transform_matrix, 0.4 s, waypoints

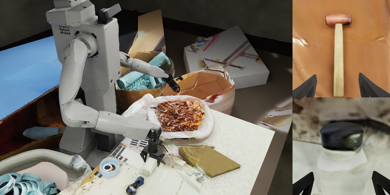R 554 -432 30, -1 -14 -99, 99 -13 1, 81. L 449 611 -126, 43 35 -83, 64 -77 0, 59. Camera 886 -1454 1222, -28 78 -56, 94 34 0
right matrix: 0.128 0.992 -0.007 0.554 0.982 -0.128 -0.142 -0.432 -0.142 0.012 -0.990 0.030; gripper: 0.081
left matrix: 0.643 0.636 0.427 0.449 0.528 -0.772 0.354 0.611 0.555 -0.002 -0.832 -0.126; gripper: 0.059

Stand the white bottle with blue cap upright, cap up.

right matrix: 0.127 0.992 -0.009 0.554 0.983 -0.127 -0.131 -0.431 -0.131 0.007 -0.991 0.026; gripper: 0.003
left matrix: 0.642 0.637 0.427 0.449 0.530 -0.771 0.353 0.611 0.554 -0.001 -0.833 -0.126; gripper: 0.060
